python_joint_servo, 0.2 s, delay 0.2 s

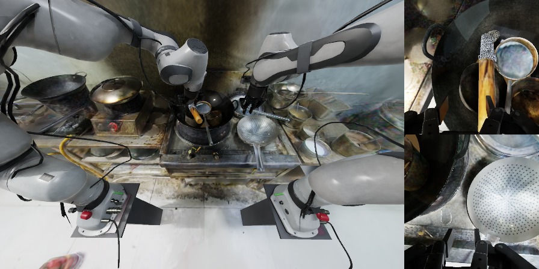R joints 15 -16 9 -138 3 122 17, 411 -282 214, 1 0 -100, 8 -100 0, 34. L joints -14 10 -38 -112 35 121 -91, 460 60 227, 38 16 -91, 35 -93 -2, 59. Camera -120 -16 645, 63 0 -77, 1 -100 0
right.servo_j([0.269, -0.276, 0.165, -2.403, 0.054, 2.136, 0.299])
right.gripper.move(0.034)
left.servo_j([-0.237, 0.176, -0.672, -1.950, 0.618, 2.112, -1.589])
left.gripper.move(0.059)

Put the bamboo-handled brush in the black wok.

left.servo_j([-0.216, 0.152, -0.685, -1.988, 0.594, 2.123, -1.570])
